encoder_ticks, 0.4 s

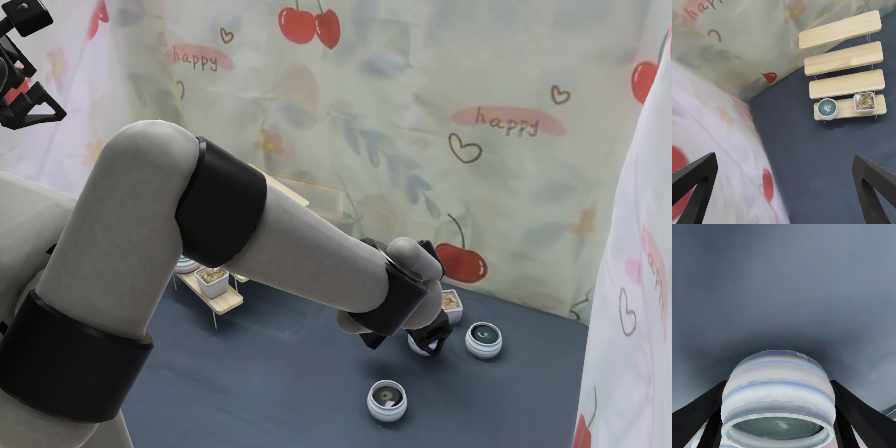R joints -41 25 -54 -52 -67 -22 -48, 535 -239 19, 22 -17 -96, 59 80 -1, 63. L joints -152 100 -117 -134 89 56 7, 272 257 492, 76 2 -65, -31 -86 -39, 89. Camera -208 -458 818, 71 39 -58, 48 -88 0
1578,2336,1438,1454,1289,1800,1502,63,315,3190,718,518,3063,2688,2129,89

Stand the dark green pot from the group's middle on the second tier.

1559,2382,1403,1384,1339,1821,1479,22,315,3190,718,518,3063,2688,2129,90
